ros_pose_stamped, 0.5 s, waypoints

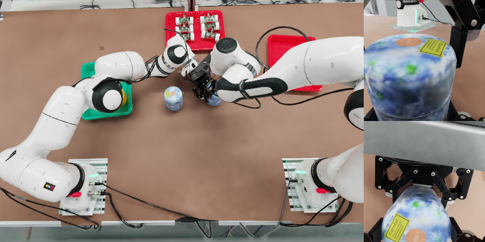R 400 -105 90, 2 0 -100, 73 -68 1, 87. L 396 -109 24, -71 -58 -41, -64 77 0, 87. Camera -62 34 1051, 31 2 -95, -2 -100 -3
right_pose: {position: {x: 0.3996, y: -0.1054, z: 0.0905}, orientation: {x: 0.917, y: 0.399, z: 0.007, w: 0.005}}
right_gripper: {position: 0.0872}
left_pose: {position: {x: 0.3961, y: -0.1089, z: 0.0237}, orientation: {x: 0.283, y: -0.789, z: 0.184, w: 0.513}}
left_gripper: {position: 0.0869}

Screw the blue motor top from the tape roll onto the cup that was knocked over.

right_pose: {position: {x: 0.3968, y: -0.1057, z: 0.0924}, orientation: {x: 0.949, y: 0.315, z: 0.003, w: 0.001}}
right_gripper: {position: 0.0466}
left_pose: {position: {x: 0.3962, y: -0.1087, z: 0.0237}, orientation: {x: 0.284, y: -0.789, z: 0.184, w: 0.513}}
left_gripper: {position: 0.0827}
